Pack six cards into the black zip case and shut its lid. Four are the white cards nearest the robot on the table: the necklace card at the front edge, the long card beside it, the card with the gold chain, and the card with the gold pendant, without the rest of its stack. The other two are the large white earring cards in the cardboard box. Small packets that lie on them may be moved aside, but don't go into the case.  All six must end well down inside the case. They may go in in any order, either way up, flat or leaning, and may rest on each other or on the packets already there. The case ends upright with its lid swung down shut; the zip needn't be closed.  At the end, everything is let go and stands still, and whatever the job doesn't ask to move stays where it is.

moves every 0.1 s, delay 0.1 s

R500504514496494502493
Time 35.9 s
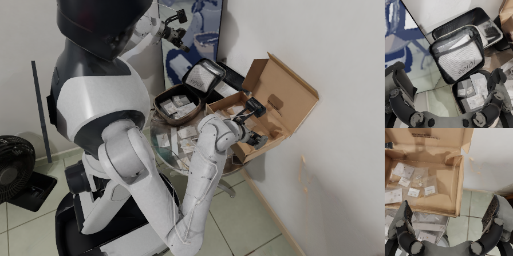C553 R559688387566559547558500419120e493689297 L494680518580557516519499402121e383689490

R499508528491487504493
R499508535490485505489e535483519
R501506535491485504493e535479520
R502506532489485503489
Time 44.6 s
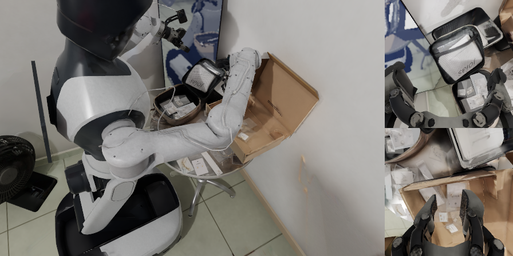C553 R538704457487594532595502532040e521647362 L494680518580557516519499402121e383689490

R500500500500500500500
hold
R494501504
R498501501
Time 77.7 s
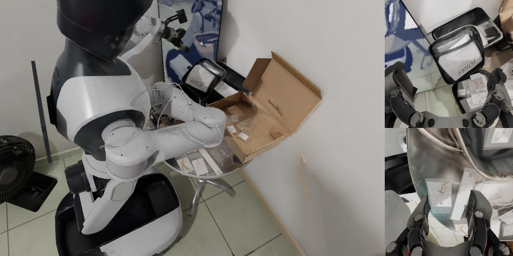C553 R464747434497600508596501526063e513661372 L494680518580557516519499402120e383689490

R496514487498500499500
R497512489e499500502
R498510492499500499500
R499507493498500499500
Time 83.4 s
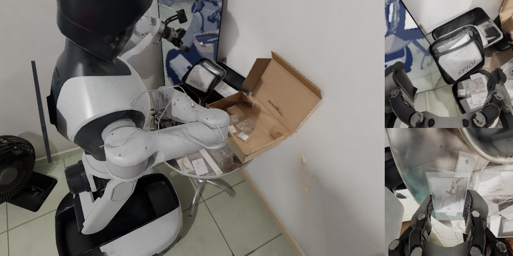C553 R472744431498600507597500524052e516657368 L494680518580557516519499402120e383689490

R531463531508507501490
R521478536507505500490
R514491537505504500490
R507497538504503501490
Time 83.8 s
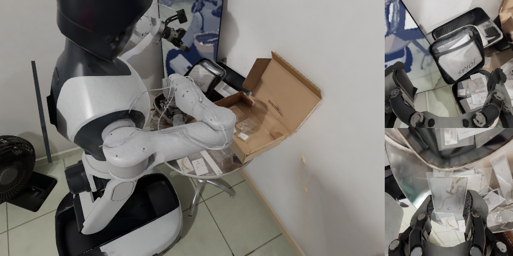C553 R481735444498599516598499518052e518653367 L494680518580557516519499402120e383689490

R503498524503503501490
R502499524503503500490
R503500531504503500490
R504499539505503501490
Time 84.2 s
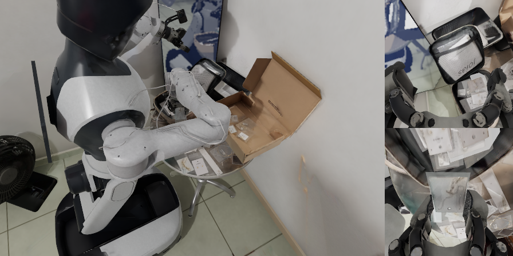C553 R483734455498598521599499514052e515654372 L494680518580557516519499402120e383689490

R503500524503502501490
R503500524502502500490
R504500532503502500490
R505498539505503501490
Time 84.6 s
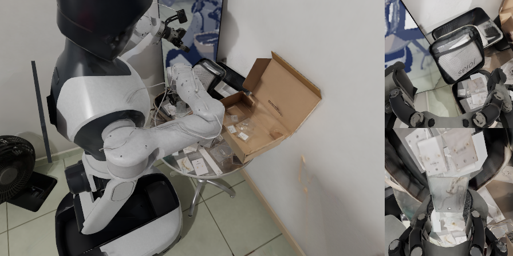C553 R484734467498597525599499511052e510655379 L494680518580557516519499402120e383689490

R503499524503503501490
R503504523503503500490
R503509530503503500490
R504511535504503501490
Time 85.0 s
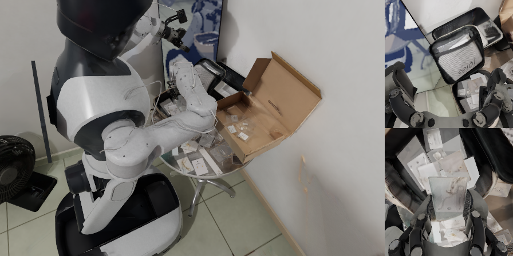C553 R486735478498596529600500507052e503657385 L494680518580557516519499402120e383689490

R503522522502502500490
R502533509
R500538502e482526504
R500531501e486523501
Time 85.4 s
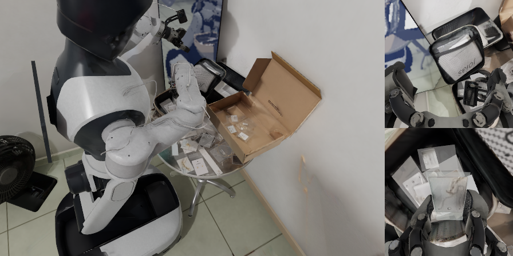C553 R487745485500595531600498506052e496662390 L494680518580557516519499402120e383689490

R497524499
R498512501501501501514
R500505500500500500513
R501501500500500500510
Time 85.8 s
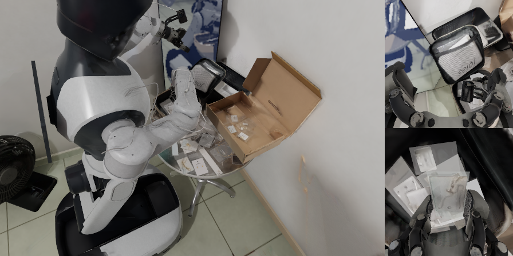C553 R486751485498595531600501505063e492667390 L494680518580557516519499402120e383689490

hold
hold
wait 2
R500484500
R500468500
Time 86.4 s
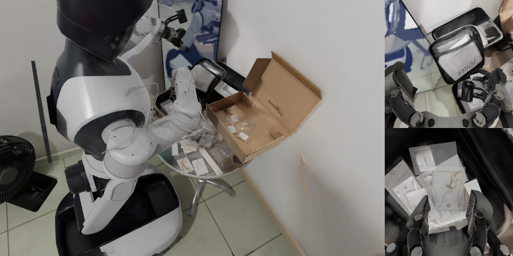C553 R486750484498595531600501505064e494666390 L494680518580557516519499402120e383689490

R501458502
R502457501
R502473501
R502490501e502500498
